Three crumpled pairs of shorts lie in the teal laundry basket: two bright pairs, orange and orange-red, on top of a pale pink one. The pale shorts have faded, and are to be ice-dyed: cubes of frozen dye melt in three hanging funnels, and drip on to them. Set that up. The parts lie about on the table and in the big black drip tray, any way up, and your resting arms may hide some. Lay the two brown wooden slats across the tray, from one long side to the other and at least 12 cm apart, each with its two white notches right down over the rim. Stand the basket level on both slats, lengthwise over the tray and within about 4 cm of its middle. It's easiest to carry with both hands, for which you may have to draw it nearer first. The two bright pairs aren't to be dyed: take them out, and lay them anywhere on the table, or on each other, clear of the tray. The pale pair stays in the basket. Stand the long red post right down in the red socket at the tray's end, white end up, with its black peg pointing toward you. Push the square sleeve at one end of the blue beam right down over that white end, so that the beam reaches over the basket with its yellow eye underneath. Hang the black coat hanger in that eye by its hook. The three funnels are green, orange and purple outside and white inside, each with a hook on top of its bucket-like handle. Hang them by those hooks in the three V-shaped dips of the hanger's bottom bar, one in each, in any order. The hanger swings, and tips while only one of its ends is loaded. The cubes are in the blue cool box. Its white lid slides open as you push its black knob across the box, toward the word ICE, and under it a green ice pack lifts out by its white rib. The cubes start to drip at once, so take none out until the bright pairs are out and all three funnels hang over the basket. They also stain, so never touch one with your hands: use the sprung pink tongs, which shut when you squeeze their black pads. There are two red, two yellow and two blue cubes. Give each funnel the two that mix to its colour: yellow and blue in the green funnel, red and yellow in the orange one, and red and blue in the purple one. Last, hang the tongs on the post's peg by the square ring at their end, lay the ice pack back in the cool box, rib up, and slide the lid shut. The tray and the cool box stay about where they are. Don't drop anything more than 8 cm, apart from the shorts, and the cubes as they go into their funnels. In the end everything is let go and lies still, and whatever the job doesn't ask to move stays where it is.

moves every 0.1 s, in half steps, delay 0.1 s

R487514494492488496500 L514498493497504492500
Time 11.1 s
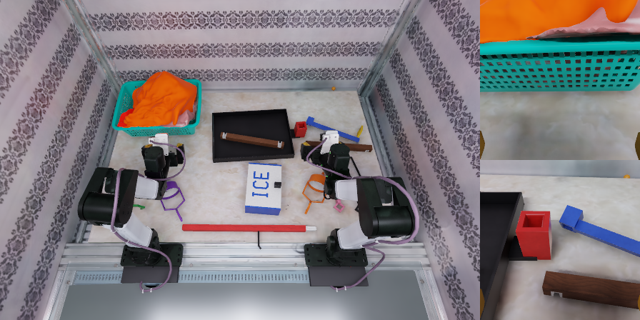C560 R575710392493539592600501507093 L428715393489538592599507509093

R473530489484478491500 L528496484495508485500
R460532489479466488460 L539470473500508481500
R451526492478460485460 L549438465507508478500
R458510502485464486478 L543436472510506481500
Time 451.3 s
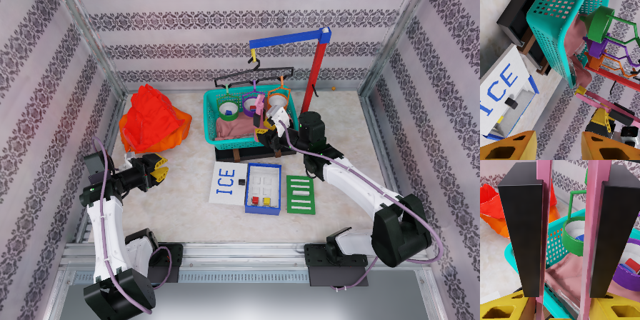C560 R517669383425526561562494578031 L445679351568539562507413548026

R571412568532552518500
R576416571530554519500
R577426572528554520500
R575434569526550520500
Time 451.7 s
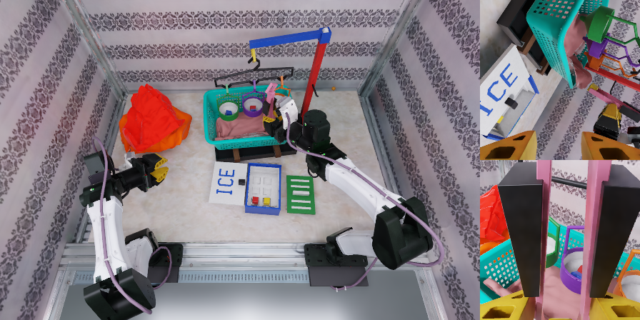C560 R525663390439519577577492563031 L445679351568539562507413548026

R561446559523542517500
R553460553519536517500
R546472552515532514500
R543478550515530514500
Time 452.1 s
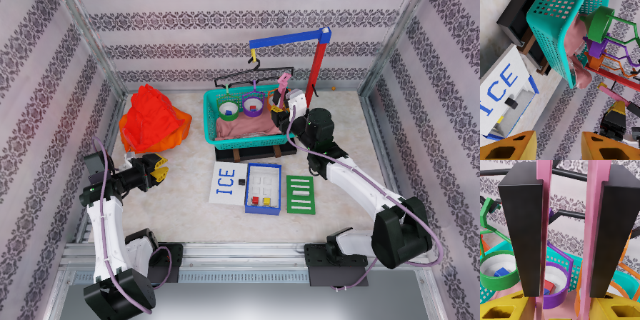C560 R532659396452512587587494549031 L445679351568539562507413548026

R539478545515528512500
R532476535514522510500
R530476532514520510500
R530476532514520510500
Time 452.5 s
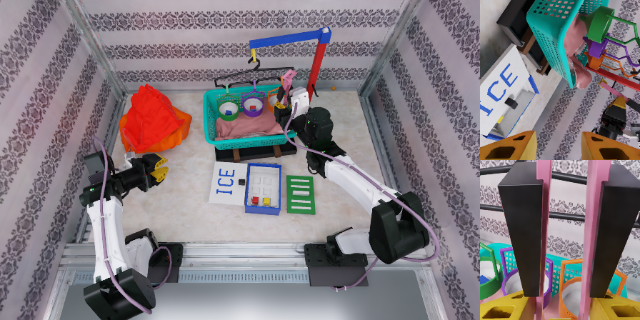C560 R535660400460510591591496541031 L445679351568539562507413548026

R532480535514520510500
R532482535514520510500
R531480534513520508500
R525478527513516508500
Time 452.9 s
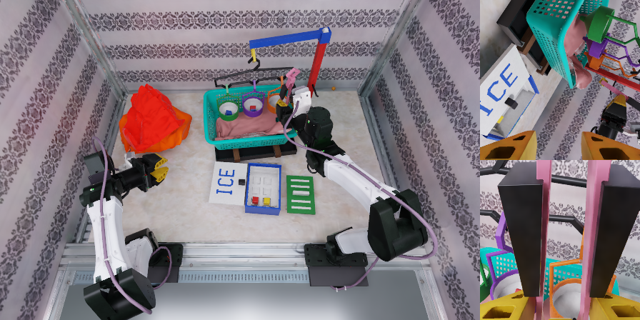C560 R538660402465509593593498536031 L445679351568539562507413548026

R521476522513514506500
R518476521515512505500
R516478520515510505500
R516480520512510504500
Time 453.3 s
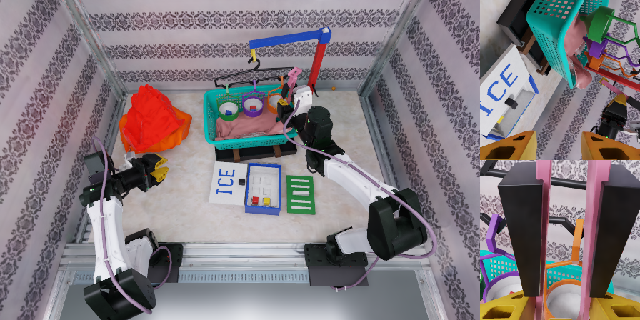C560 R539660403467508594594498533031 L445679351568539562507413548026

R514482516512508504500
R510480509510506505500
R504478505510502503500
R501486502507500502500
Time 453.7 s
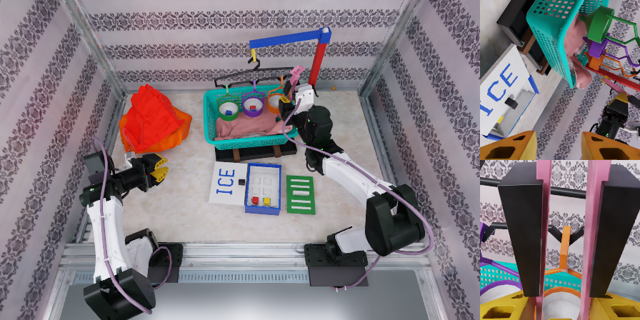C560 R540658405470505595595498530031 L445679351568539562507413548026

R498494501
hold
R498506501
R499508498
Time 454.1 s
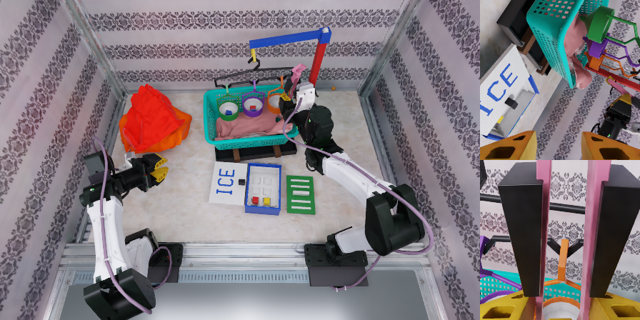C560 R540656405471501596596498529031 L445679351568539562507413548026

R500508500
R499506498
R499506498
R497506499
R497506499
R497506499
R497506499
R497506499
R497506499
R499506498
R499506498
R499506498
R493516517
R491526533500502500500
R489524536
R491506535506502504500
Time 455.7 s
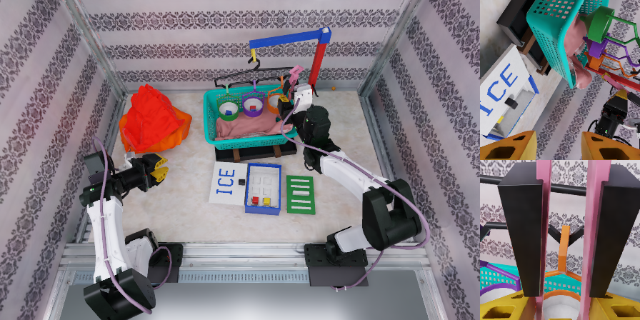C560 R539665408471508595596498529031 L445679351568539562507413548026

R492476531513502508500
R494466530518502508500
R495466523515502507500
R498472518513502508500
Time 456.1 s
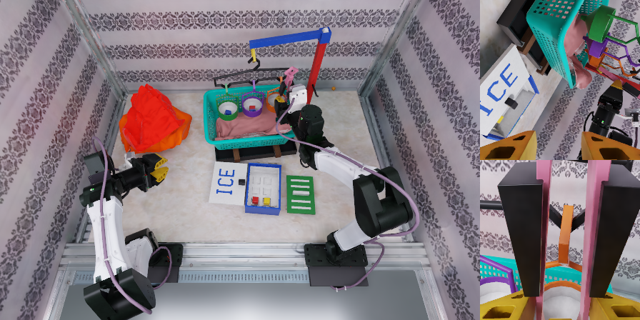C560 R538667412471507595596498530031 L445679351568539562507413548026

R499474515513502506500
R498478518513502506500
R498482520511502507500
R498482520510502505500
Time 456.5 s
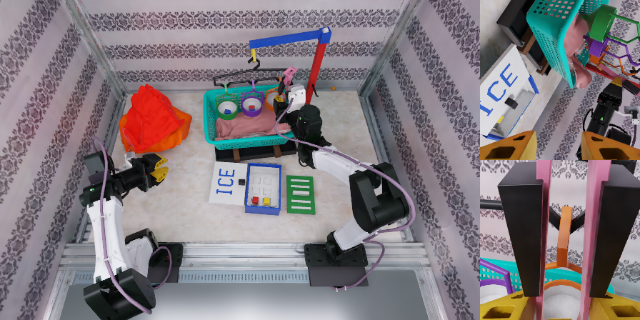C560 R537668413471506595596498530031 L445679351568539562507413548026

R499480515510502505500
R502476512510502505500
R503474508510502505500
R503474508508502506500
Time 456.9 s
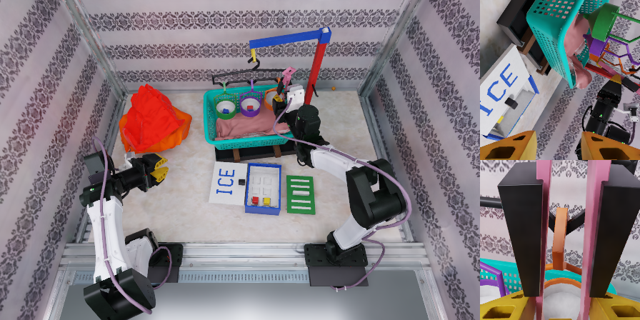C560 R537669415471505595596498529031 L445679351568539562507413548026

R503474508508502506500
R503476508508502506500
R504478505508502504500
R503484503506502504500
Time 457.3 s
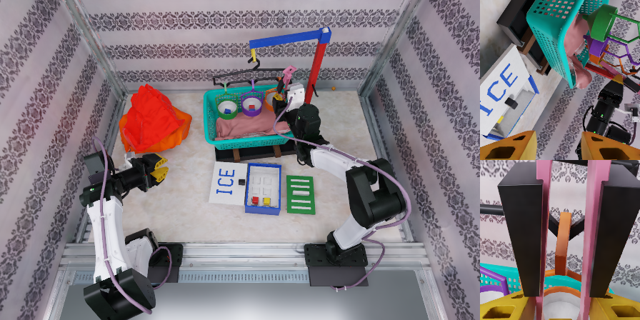C560 R537667415471503596596498529031 L445679351568539562507413548026

R503490501
R501494502
hold
hold
